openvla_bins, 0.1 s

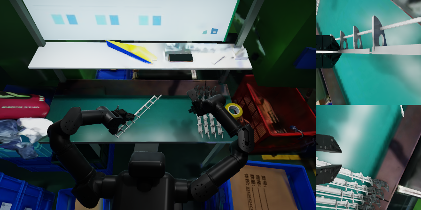R 260 32 1330, 1 10 100, 91 -40 3, 30. L -184 82 1327, 35 0 94, -77 -57 29, 4. Camera 1255, 2 -56 -83

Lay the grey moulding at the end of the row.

118 130 117 135 125 112 70 134 126 123 122 139 133 0
